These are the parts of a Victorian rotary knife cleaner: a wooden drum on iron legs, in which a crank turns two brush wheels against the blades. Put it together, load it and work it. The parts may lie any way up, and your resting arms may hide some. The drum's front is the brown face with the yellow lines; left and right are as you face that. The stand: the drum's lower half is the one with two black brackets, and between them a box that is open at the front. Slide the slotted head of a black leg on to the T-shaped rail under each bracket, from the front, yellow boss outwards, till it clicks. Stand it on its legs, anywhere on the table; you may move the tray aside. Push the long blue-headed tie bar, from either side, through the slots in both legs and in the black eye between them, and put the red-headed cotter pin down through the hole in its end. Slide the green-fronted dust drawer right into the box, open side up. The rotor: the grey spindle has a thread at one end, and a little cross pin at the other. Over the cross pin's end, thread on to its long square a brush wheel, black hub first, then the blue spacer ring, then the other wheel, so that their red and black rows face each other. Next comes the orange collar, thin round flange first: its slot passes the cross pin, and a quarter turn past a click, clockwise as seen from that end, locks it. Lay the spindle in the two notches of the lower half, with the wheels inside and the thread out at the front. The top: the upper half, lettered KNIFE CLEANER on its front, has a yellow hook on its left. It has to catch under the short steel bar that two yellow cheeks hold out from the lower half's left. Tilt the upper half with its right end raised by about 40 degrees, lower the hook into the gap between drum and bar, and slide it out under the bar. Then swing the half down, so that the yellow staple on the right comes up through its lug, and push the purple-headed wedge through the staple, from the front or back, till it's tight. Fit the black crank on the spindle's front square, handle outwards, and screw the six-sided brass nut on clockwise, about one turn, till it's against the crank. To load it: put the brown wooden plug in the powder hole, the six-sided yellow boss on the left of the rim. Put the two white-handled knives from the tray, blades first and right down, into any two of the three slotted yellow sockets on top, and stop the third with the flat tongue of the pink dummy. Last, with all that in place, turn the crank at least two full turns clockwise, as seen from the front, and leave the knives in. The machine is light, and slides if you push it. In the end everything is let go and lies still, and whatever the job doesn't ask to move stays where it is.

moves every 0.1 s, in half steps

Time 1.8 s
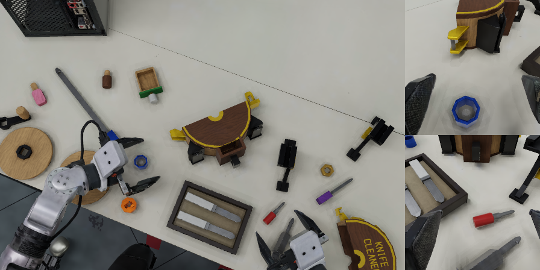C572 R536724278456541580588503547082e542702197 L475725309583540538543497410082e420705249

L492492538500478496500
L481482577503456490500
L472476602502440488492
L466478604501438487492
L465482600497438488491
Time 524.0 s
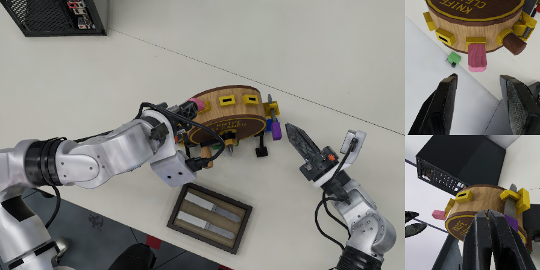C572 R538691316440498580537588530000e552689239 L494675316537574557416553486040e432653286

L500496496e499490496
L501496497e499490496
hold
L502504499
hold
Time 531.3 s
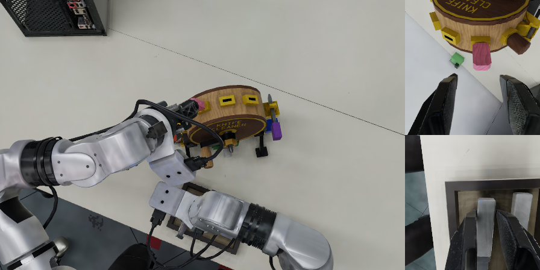C572 R494728282476596512541499591016e539673259 L494672317542572555419557487040e431653285

R507362527533512528490 L506434526484524455500
R503360533543514537490 L509428522484528450500
R503370535549516541490 L509432518485526452500
R500372537551516542490 L507438517487522456500
R505376539551518542490 L505448513490520463500
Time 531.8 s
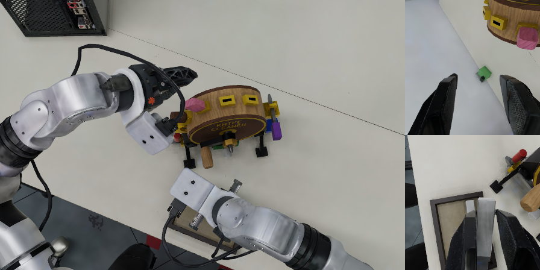C572 R498702290458579545556483581016e552666248 L496659322572558539441580491040e428654283

R506376541553518541490 L506456510490518470500
R508378542553518541490 L504472505494512481500
R511378543555518540490 L502486499496506491500
R517380547557520540490 L500496496
R521380547559522539490 L500498496
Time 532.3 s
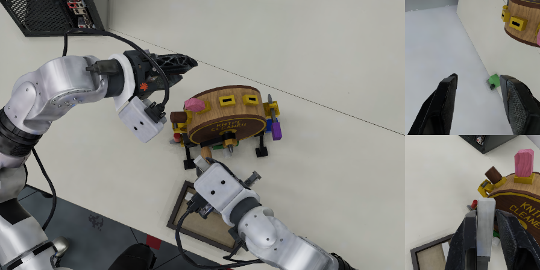C572 R500683297449548571571478567016e558668238 L496655324579551533449585492040e429655284

R523384547559522539490 L500498496
R526384543559524539490 L500498496
R527390541559524539490
R526394539559522539490
R528400538558524537490
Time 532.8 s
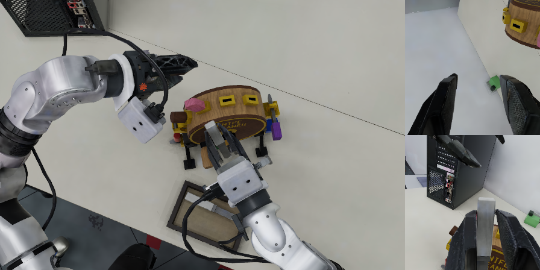C572 R504664306454503589587480546016e558678236 L496654323580551532449586492040e429655284

R532404537556526538490
R536414535554526539490
R535422533554524537490
R534438531553524535490
R533452528549524532490
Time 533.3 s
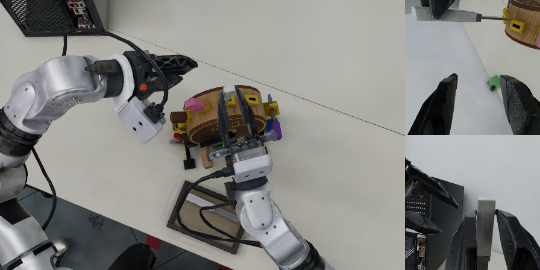C572 R511647315478455586597496523016e548690243 L496654323580551532449586492040e429655284

R524486516533516519490
R512510504517510506490
R503510497509504501490
R495496493506500500490
R495488493
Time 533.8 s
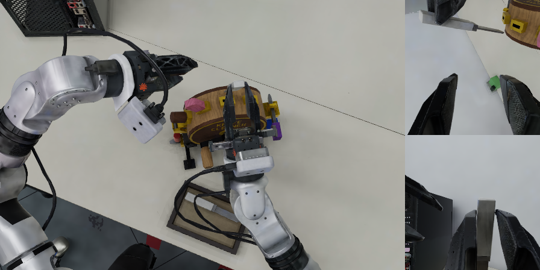C572 R513649317486446583599500516016e543695244 L496654323580551532449586492040e429655284

R498490494
R498488494
R498488494
R498490494
R499490496
R499492496
R499496498
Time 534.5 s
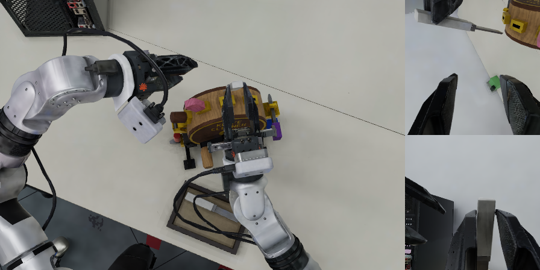C572 R513648316486445582599499517016e543695244 L496654323580551532449586492040e429655284

hold
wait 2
R498506512487500499490
R496512523474500495490
R495516530465498495490
R497520529466498496490
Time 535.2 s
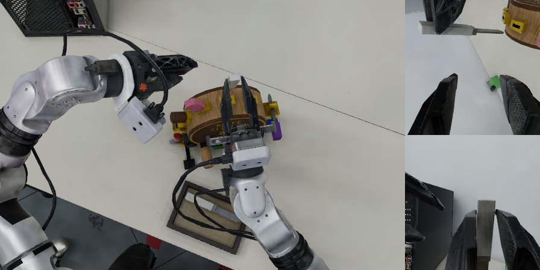C572 R512649319484453587599497517016e545692246 L496654323580551532449586492040e429655284

R499520524471500497490
R500516517482500499490
R502512514484500498490
R500510515482500499490
R501512519478500498490
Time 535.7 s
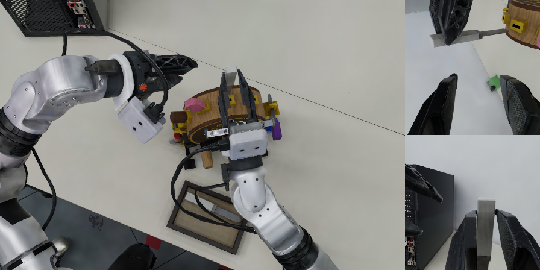C572 R511651323482468593598497518015e546687248 L496654323580551532449586492040e429655284

R501516519478500498490
R503514514484500498490
R506510509491502499490
R506506504
R506502504
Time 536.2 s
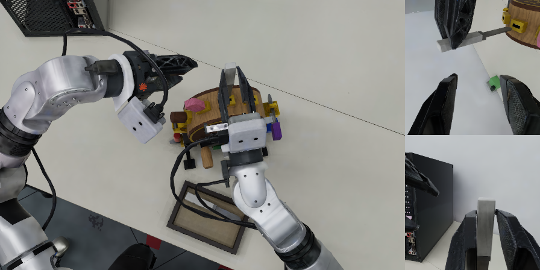C572 R511652325482475595598496517015e546685249 L496654323580551532449586492040e429655284

R503502503
R503502503
hold
hold
hold
